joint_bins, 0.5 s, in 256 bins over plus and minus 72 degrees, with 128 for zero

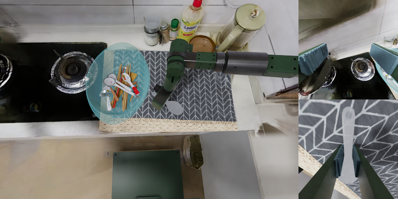R joints 6 88 -14 -81 98 78 24, 422 -76 26, 0 -1 -100, 80 -59 0, 17. L joints -5 58 -50 -134 -51 125 -47, 458 377 419, 93 2 -36, -10 -95 -31, 86. Camera 226 19 682, 29 -4 -96, -3 -100 3

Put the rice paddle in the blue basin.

142 125 138 128 140 141 125 0 128 128 128 128 128 128 128 255
